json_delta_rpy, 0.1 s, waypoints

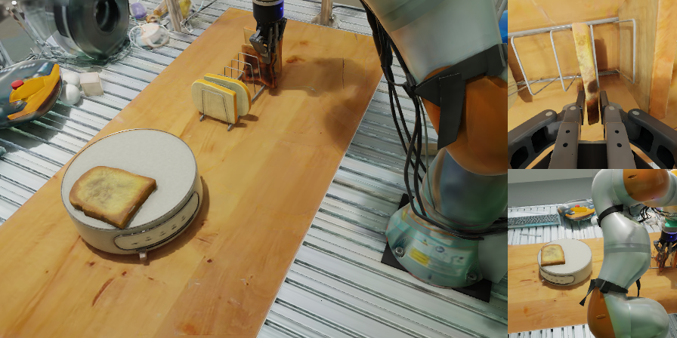R 517 -328 95, 0 0 -100, -17 -98 0, 21. Camera 99 568 744, 32 -59 -74, -90 -44 -4

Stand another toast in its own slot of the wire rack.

{"arm": {"position": {"x": 0.1, "y": 0.2, "z": 0.2}, "rotation": {"roll": 0.0, "pitch": -0.1, "yaw": 0.3}, "grip": 0.13}}
